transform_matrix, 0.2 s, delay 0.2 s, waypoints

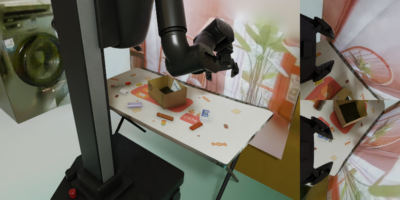R 372 -320 199, 54 16 -83, 57 -79 22, 92. L 470 316 222, 72 -20 -67, -55 -76 -36, 90. Camera -644 -723 672, 66 57 -50, 65 -76 0
right matrix: 0.619 0.574 0.537 0.372 0.596 -0.788 0.156 -0.320 0.512 0.223 -0.829 0.199; gripper: 0.092
left matrix: 0.433 -0.546 0.717 0.470 -0.624 -0.756 -0.199 0.316 0.651 -0.361 -0.668 0.222; gripper: 0.090

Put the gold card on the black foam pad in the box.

right matrix: 0.578 0.692 0.432 0.328 0.719 -0.682 0.131 -0.312 0.385 0.235 -0.893 0.184; gripper: 0.087
left matrix: 0.351 -0.646 0.678 0.460 -0.761 -0.618 -0.196 0.308 0.546 -0.447 -0.708 0.214; gripper: 0.087
